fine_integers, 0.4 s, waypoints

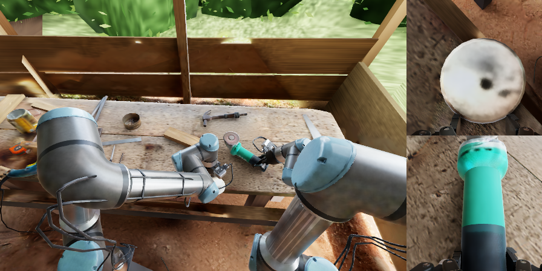R 506 -267 28, 28 41 -87, 82 -57 0, 52. L 404 -14 9, 0 0 -100, -72 69 0, 56. Camera -47 -17 890, 64 4 -77, 6 -100 0
50614,-26683,2787,-25021,-13086,-6689,5247,40400,-1376,904,12281,-28883,20,5643

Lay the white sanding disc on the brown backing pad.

50637,-26684,2794,-25024,-13086,-6681,1248,40397,-1574,4662,12649,-29424,2245,3996
